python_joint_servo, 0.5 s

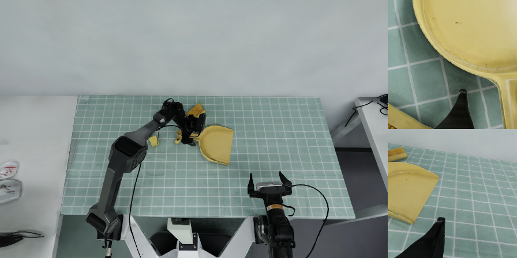R joints -2 -1 0 6 26 -13, 170 -293 152, 92 0 -38, 6 -99 14, 100. L joints -31 134 -108 -25 63 81, 382 -19 39, -11 -38 -92, -98 19 4, 71. Camera -90 -37 1031, 46 2 -89, 2 -100 -1
right.servo_j([-0.039, -0.017, 0.004, 0.097, 0.450, -0.232])
right.gripper.move(0.100)
left.servo_j([-0.549, 2.333, -1.882, -0.437, 1.105, 1.411])
left.gripper.move(0.071)

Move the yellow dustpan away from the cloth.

left.servo_j([-0.543, 2.339, -1.862, -0.437, 1.071, 1.425])
left.gripper.move(0.041)
